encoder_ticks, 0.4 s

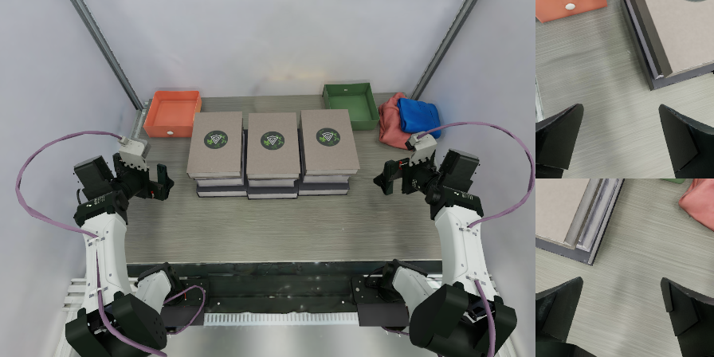R joints -23 57 41 -24 -34 -24, 290 -333 170, 80 27 -53, 32 -95 0, 92. L joints 25 55 44 -28 34 27, 285 351 183, 82 -24 -53, -29 -96 -1, 92. Camera -112 24 853, 50 1 -87, -1 -100 -2
1789,2693,2516,1774,1657,1772,92,2329,2672,2547,1727,2439,2352,92

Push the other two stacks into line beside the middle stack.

done
